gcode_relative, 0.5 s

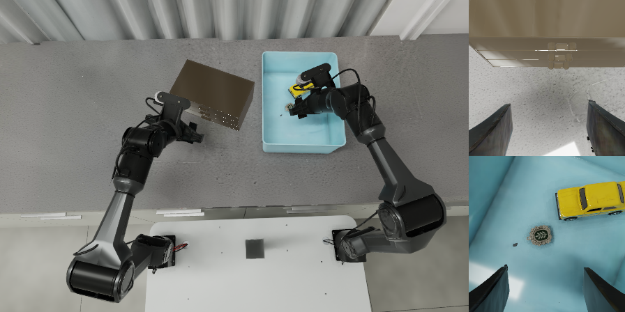R 387 -159 119, 43 16 -89, 34 -94 -1, 58. L 323 193 142, 54 -21 -81, -38 -92 -2, 57. Camera 4 56 824, 31 0 -95, -3 -100 -1

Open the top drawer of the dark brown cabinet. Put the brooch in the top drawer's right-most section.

T1 G91 G1 X13.5 Y12.2 Z-29.5 A-1.3 B4.5 C0.1 S58.1
T2 G91 G1 X-0.1 Y-0.4 Z-0.6 A0.1 B0.1 C0.0 S56.0
